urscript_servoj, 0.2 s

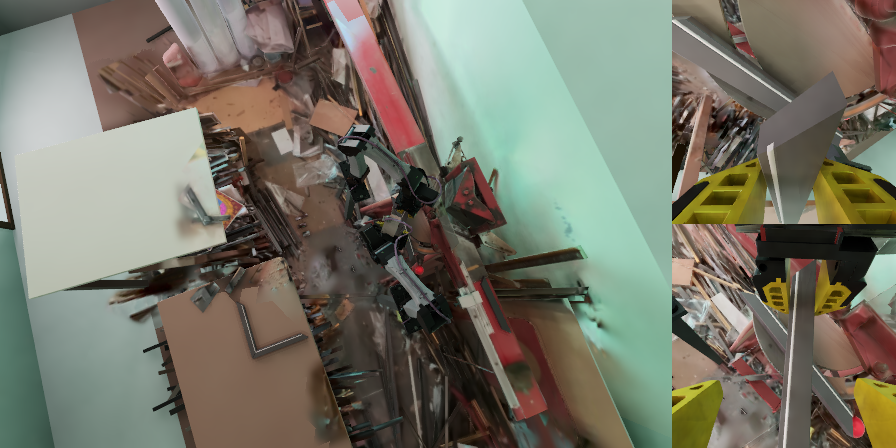R joints 104 85 64 -50 45 45, 41 16 159, 63 38 -68, 68 -69 25, 86. L joints -54 78 57 -54 14 -93, 129 62 115, -5 -35 -94, 61 -75 25, 27. Camera -248 -97 1397, 7 17 -98, 93 -36 0
servoj([1.8096, 1.4893, 1.1105, -0.8800, 0.7775, 0.7901]) # right
rq_move(22) # right
servoj([-0.9350, 1.3568, 0.9980, -0.9481, 0.2515, -1.6256]) # left
rq_move(182) # left

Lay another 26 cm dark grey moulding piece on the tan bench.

servoj([1.7901, 1.4823, 1.1001, -0.8959, 0.8423, 0.8232]) # right
rq_move(23) # right
servoj([-0.9628, 1.3654, 1.0063, -0.9287, 0.2648, -1.6792]) # left
rq_move(255) # left
